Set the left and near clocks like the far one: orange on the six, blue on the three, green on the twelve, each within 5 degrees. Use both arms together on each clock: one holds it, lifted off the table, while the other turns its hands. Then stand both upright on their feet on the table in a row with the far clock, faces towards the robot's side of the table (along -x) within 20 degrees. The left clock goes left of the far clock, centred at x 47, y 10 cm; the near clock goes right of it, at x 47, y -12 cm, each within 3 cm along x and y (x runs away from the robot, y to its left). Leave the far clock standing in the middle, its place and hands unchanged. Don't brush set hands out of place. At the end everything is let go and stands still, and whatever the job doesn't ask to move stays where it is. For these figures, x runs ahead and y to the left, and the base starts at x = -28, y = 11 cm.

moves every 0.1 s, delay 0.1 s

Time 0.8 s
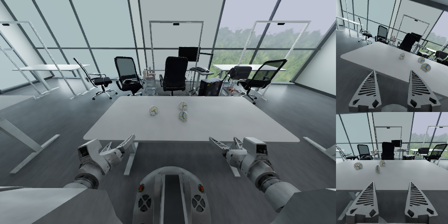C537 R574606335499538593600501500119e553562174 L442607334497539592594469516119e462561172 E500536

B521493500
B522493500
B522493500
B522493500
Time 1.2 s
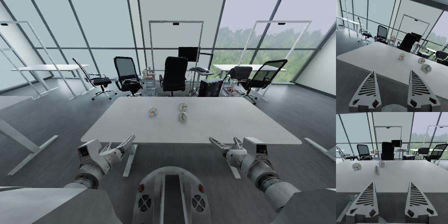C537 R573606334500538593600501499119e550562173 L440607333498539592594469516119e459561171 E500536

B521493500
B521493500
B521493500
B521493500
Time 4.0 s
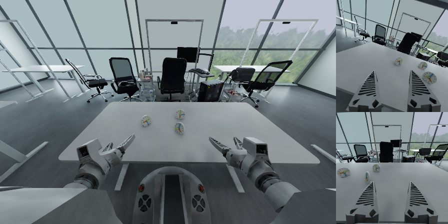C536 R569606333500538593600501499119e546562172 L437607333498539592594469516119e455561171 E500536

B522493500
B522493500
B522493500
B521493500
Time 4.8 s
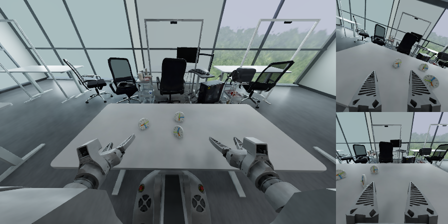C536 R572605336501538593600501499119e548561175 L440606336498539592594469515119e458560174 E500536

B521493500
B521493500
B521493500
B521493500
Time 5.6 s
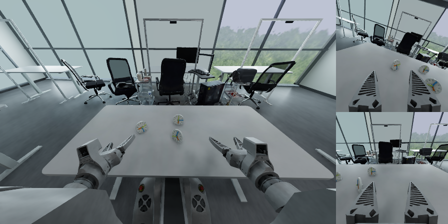C536 R576603336500538593600501499119e553560175 L443605336497539592594469516119e462558174 E500536

B522492500
B522492500
B522493500
B521493500
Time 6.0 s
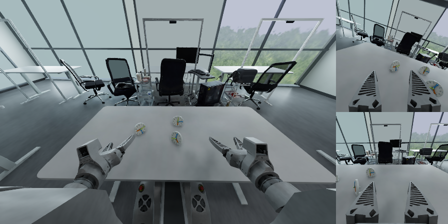C536 R569605336501538593600501498119e545561175 L437606337499539592594469515119e454560175 E500536

B521493500
B521493500
B521493500
B521493500
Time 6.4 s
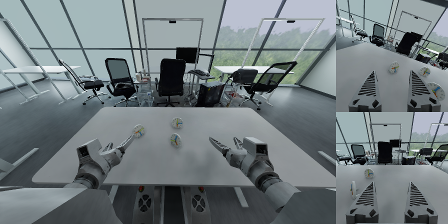C537 R572605337500538593600501499119e549562176 L440607336498539592594469516119e459560174 E500536

B521493500
B521493500
B521493500
B521493500
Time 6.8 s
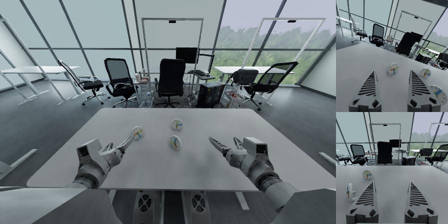C536 R572599335500538593600501499119e549555174 L440600335498539592594469515119e459554173 E500536

B521493500
B521493500
B517494500
B512496500
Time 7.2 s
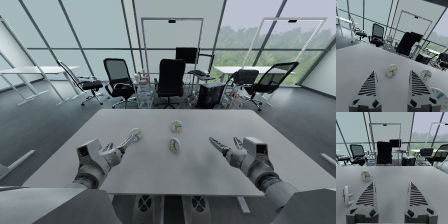C536 R573601332501538593600501498119e549558171 L441603333499539592594469515119e458556170 E500536

B507497500
hold
hold
hold
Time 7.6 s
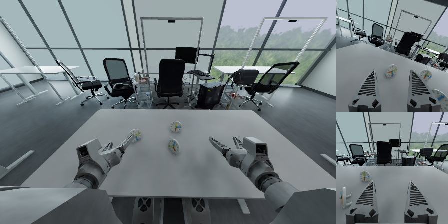C536 R574602332501538593600501498119e550558171 L442603332498539592594469515119e458557170 E500536

hold
R500500500500500500479 L500500501500503503500
R500500500500500500479 L499500502500507506500
R500500500500500500471 L500500505500513511500e452505500
R500500500500500500480 L501499507501518515500e437504503
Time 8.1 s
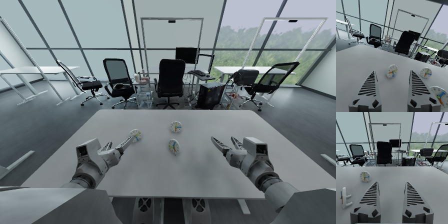C536 R574602332501538593600501498084e550558171 L440604333503540592597478506119e450558171 E500536

R500500500500500500471e508499498 L504498509501522518500
R500500500500500500481e509499498 L503497510501523518500
R500500500500500500471 L502498510501523519500
R501500500500500500480 L502499509501523519500
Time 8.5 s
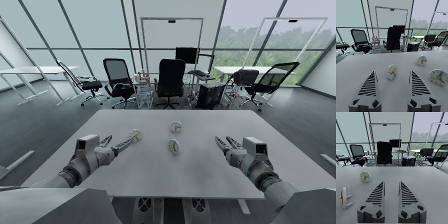C536 R574602332501537593600501499040e552559171 L440604336521542588597504475119e427558175 E500536

R501500500500500500471 L501498509501523520500
R500500500500500500480 L500498510501523520500
R500500500500500500482 L500498510501523520500
R500500500500500500491 L499498509501523520500
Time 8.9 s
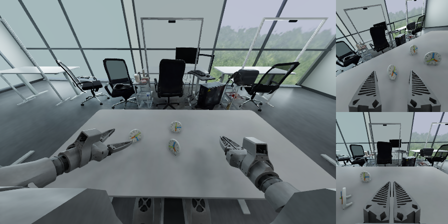C536 R574602332501537593600501499000e552559171 L440603339536549579579529446119e408555185 E500536

L499498509501523519500
L499499509501523520500
L498499509501523520500
Re506499498 L499498509501523520500
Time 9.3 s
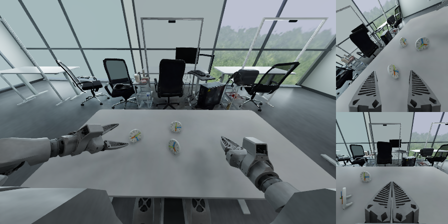C536 R574602332501537593600501498000e553558170 L439604342545561565543549424119e391547201 E500536

Re506499498 L498498509501523520500
L498498509501523520500
L497498510502523520500
L497498510502524520500
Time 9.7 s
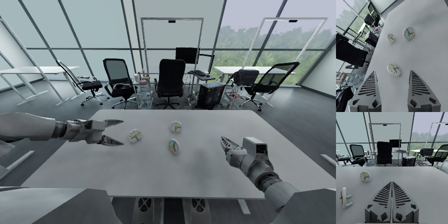C536 R574602332501537593600501499000e553558170 L437604344546572552507556417119e383539215 E500536

L497497509501523520500e486466544
L497497509501523520500e490464543
L499504507500522519500
L499505508500521518500
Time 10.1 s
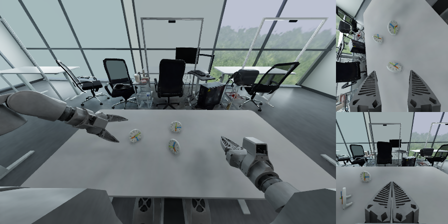C536 R574602332501537593600501499000e553558170 L436604347539583540466553423119e379528232 E500536

L503511510501516514500
L506518512501511509500
L507518510500505504500
L506515508
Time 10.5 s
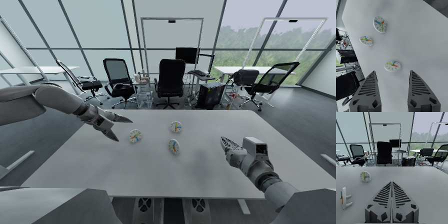C536 R574602332501537593600501499000e554558170 L438610351534588534447548430119e379521243 E500536

Re506499499 L502509504
Re506499499 L499504501
L499502500
L499502500
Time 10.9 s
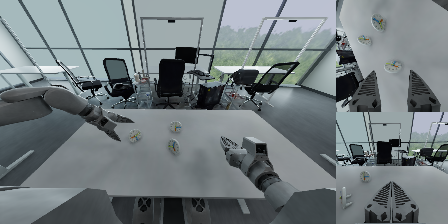C536 R574602332501537593600501499000e555558170 L439611352534588534447548430119e380520246 E500536

L499502500
L499502500
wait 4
L501506503
L502513505
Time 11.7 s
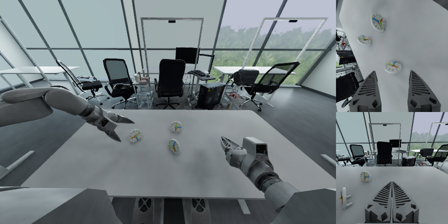C536 R574602332501537593600501499000e555558170 L439613353533588534447548430119e380520247 E500536

L504523509
L505528511
L503509516
L505494525505500500500
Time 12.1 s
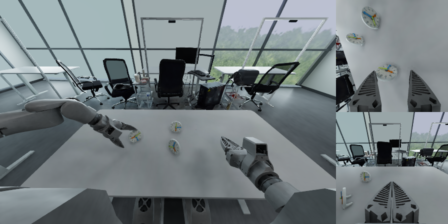C536 R574602332501537593600501499000e555558170 L440625354533589532447546429119e381522253 E500536

L507504517503500500500
L507498520504501500500
L506496517504501500500e499512505
L504495514504500500500e498517501
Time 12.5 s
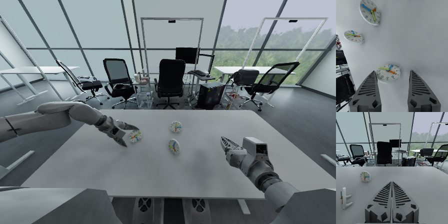C536 R574602332501537593600501499000e555558170 L442630357532589533446546430119e381525256 E500536

L507499509
L506503504
L505499507e500526499
L505499506e500532497
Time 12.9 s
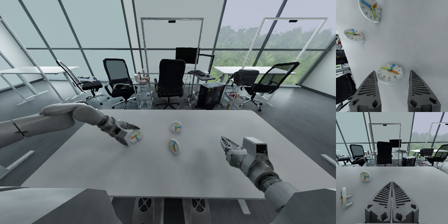C536 R574602332501537593600501499000e555558170 L442632359532588534446546430119e380531256 E500536

L508499505
L505500504
L503502503e502520500
L502501503e503521499
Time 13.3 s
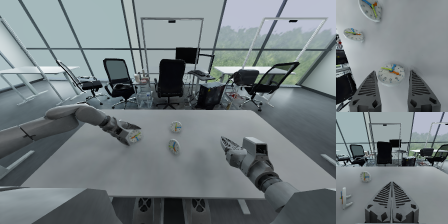C536 R574602332501537593600501499000e555558170 L443634360532588535446547430119e381538256 E500536

L505497503500501499460
L503497502500501500460
L501500499500500500469
L501500499500500500470
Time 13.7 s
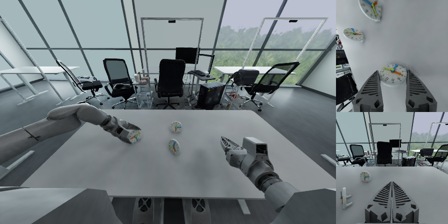C536 R574602332501537593600501499000e555558170 L444633361533588535446548430099e381542256 E500536

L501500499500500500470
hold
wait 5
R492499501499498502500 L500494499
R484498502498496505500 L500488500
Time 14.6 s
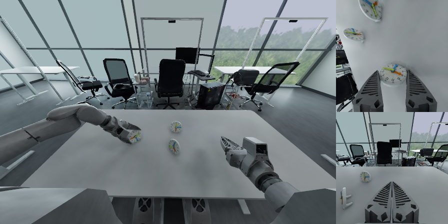C536 R573602331500538592600502499000e555560171 L444632361532588535446548430099e381541255 E500536

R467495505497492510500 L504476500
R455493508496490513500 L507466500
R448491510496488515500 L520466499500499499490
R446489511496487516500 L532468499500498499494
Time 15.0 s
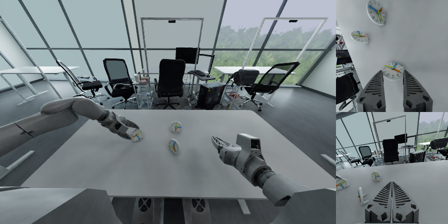C536 R556602333480542588597521512000e556569178 L447622360532588534447547430063e381539256 E500536

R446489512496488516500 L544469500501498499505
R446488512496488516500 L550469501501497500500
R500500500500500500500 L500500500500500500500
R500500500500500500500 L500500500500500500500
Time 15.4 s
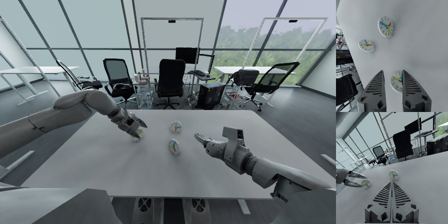C536 R543600337465542584591535521000e555583191 L459614360532587537449548429067e382539261 E500536

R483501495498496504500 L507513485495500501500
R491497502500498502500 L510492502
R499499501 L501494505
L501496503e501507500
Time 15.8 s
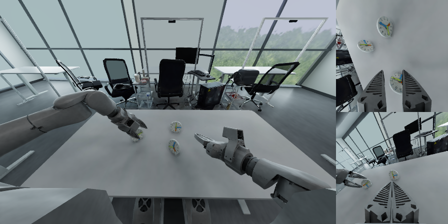C536 R539600335461542582589539523000e555583191 L461618356531590532448544427067e381538261 E500536

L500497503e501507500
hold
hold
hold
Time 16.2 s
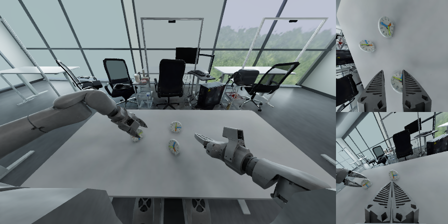C536 R539600335461542582589539523000e555583191 L461617356531589533448545427067e382539261 E500536

hold
hold
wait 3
L500498500500500500535
L500497500500500500535
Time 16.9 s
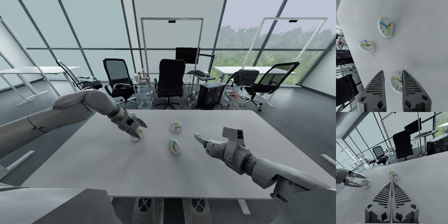C536 R539600335461542582589539523000e555583191 L461617356531589533448545427083e381539261 E500536

L499494500500500500537
L498490499500500500522e497481499
L486486497500503499511e495471489
L472483497502506500500
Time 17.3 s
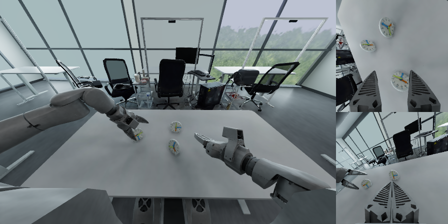C536 R539600335461542582589539523000e555583191 L458611358532588534448546429119e381536259 E500536

L469493491500507500500
L474502486498506500500
L479501490498505499500
L484499493499504499500
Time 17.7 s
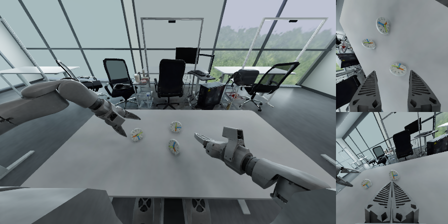C536 R539600335461542582589539523000e555583191 L446608356534588533441547434119e379532252 E500536

L491497496
L494502498500502498500
L493504500500503498500e500493500
L493503501500503499500e500491501
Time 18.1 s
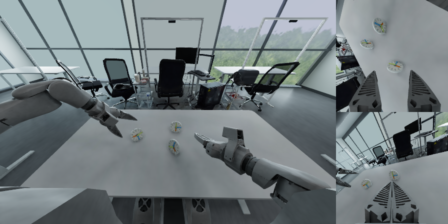C536 R539600335461542582589539523000e555583191 L441607356536588532439548437119e379533251 E500536

L494503499
L500503500
L503503502
L504503503
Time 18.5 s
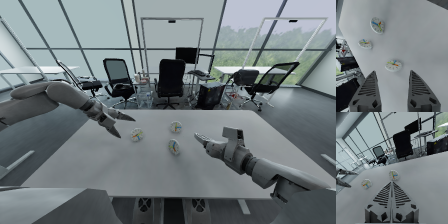C536 R539600335461542582589539523000e555583191 L440609356536588531438548437119e379531251 E500536

L503502503501501500500
L501503504
L501502502
L501499502
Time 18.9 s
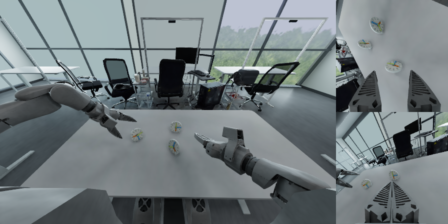C536 R539600335461542582589539523000e555583191 L440611356537588531438548438119e379531252 E500536

L501499502
L501499502
hold
hold
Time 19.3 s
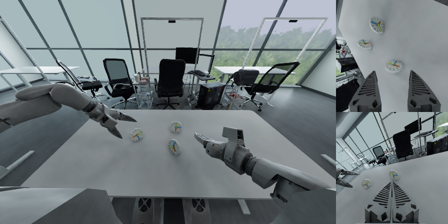C536 R539600335461542582589539523000e555583191 L441611357537588531438548438119e380531253 E500536

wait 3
L501507501
L502514503
L504523507499499499500
L505527510
L501514511e502521507
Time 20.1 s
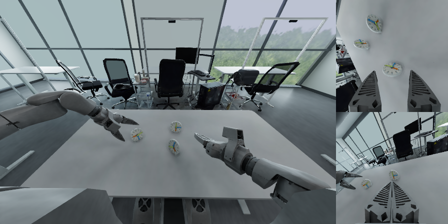C536 R539600335461542582589539523000e555583191 L443622357537588529438547437119e380533255 E500536

L504509511e502525505
L510514508
L508513508
L505508507
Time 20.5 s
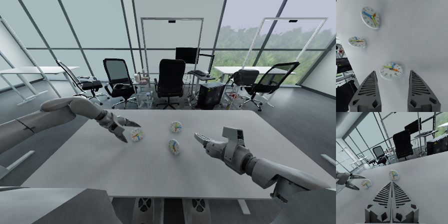C536 R539600335461542582589539523000e555583191 L445627360537588530438547437119e381539258 E500536

L504506506
L504507505
L504505505
L503504504
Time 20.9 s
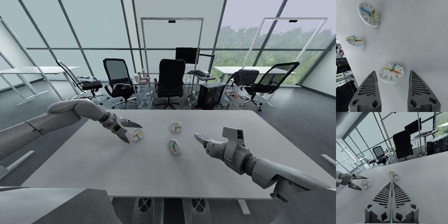C536 R539600335461542582589539523000e555583191 L446630362537588530438548437119e382542260 E500536

L502504503
L502504502
L502504502
L502504503
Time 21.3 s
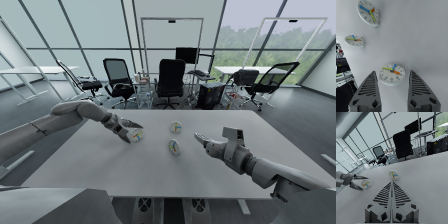C536 R539600335461542582589539523000e555583191 L447632363537588530438548438119e382544261 E500536

L502503502
L501501502500499500460e500497503
L500500501500499500460e499496502
L499500499499500501469
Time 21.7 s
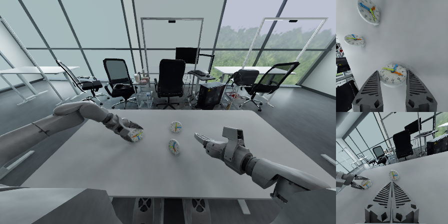C536 R539600335461542582589539523000e555583191 L447633364537588531439548437099e382544261 E500536

L501500498499501500470
L502500498499500499470
L502501498500500499470
hold
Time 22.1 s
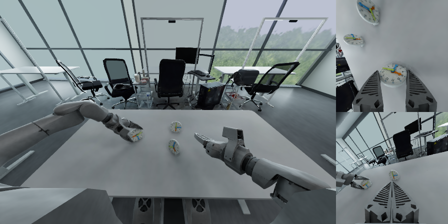C536 R539600335461542582589539523000e555583191 L447633364537588531439548437099e382543262 E500536

hold
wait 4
R492498502499498503500 L500494500
R484497503498496505500 L500488500
R472495507497493509500 L502475501
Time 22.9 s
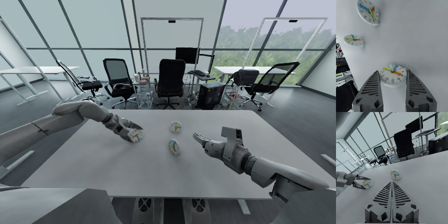C536 R535599336456542580587542525000e554587197 L447631363537588530439548437099e382542261 E500536

R460493510496491513500e498527548 L504467501
R454491514496490515500e501525551 L516465500500497500490
R456494515496490514500 L527467499500495500490
R459497517497491512500 L540469498501494500490
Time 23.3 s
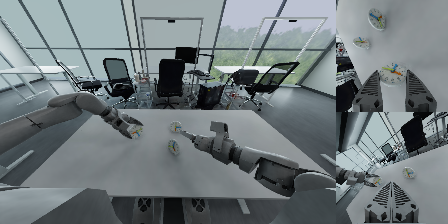C536 R516596339437535569571562534000e554595213 L453619361535588530441546434099e382540262 E500536

R462501518498493509500e505509528 L547471498502493500490e503498515
R468505521499497504500e507506518 L550470499502492500490e505500523
R476510525 L546466502503491500490
R479511524 L544465505504493499490
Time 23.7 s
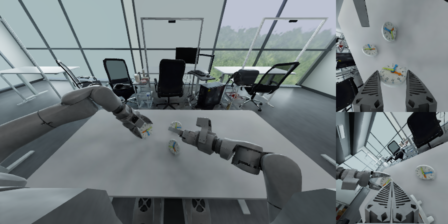C536 R501598347430531564564568537000e555598222 L472611357531589533448545427099e384540270 E500536

R480511523 L542469503503494498490
R486507518e515504511 L524472509505495500490
R492505513e520504509 L511476513505497500490
R499506507 L505486509503499500490
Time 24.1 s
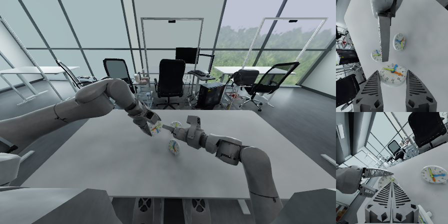C536 R494601354430531565564567537000e557599226 L484605356530589536452546425099e387538281 E500536

R500502503 L502492506
L501495503
L500497502
L500498503
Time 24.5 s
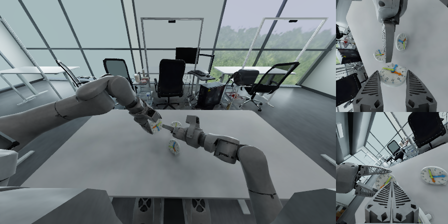C536 R494602355430531565564567537000e559599227 L484603357530588537453547426099e388537282 E500536

L500498503
L500498502
L500498502
L500499502
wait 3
R498502502499500501500
R495503504
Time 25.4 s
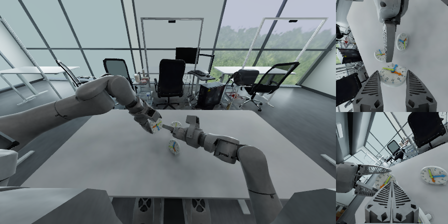C536 R494602355430531565564568536000e559599227 L484603357530588537453547426099e388536282 E500536

R494503506
R495503507e509502505
R496502506e512502505
R498503505
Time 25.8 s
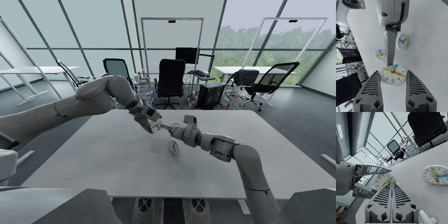C536 R491603357430531564563568536000e560600228 L484603357530588537453547426099e388536282 E500536

R499500503
R500498503
R501497503
R501496503e508501507
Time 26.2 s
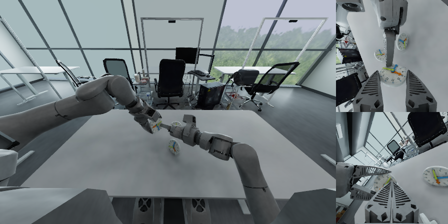C536 R491602358430531564563568536000e561600230 L484603357530588537453547426099e388536282 E500536

R501493504e509501508
R501492504
R498490502
R497488501
